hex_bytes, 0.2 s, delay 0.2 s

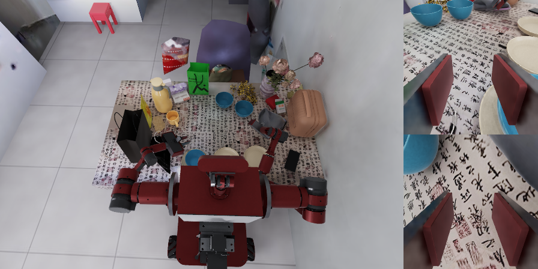R 360 1302 720, -10 83 56, 78 41 -48, 33. L -117 1211 584, 78 44 45, 51 -1 -86, 33. Camera 1375, -1 89 46, 100 2 0

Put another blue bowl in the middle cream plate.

9F870C8DB7C0827690A36800800800800800800A2C
